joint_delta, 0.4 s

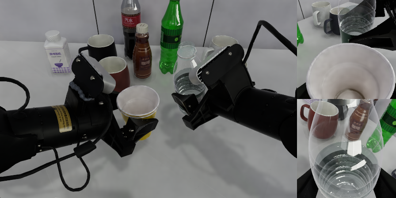R joints 33 75 -27 2 -20 -20, 307 -108 135, 76 51 -40, 63 -73 28, 60. L joints -52 84 -33 0 -25 3, 247 -11 126, 55 -74 -38, -80 -60 0, 65. Camera 0 -28 398, 72 0 -70, 2 -100 2

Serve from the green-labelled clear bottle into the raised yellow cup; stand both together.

R490565538476389697493 L505582550508376494494
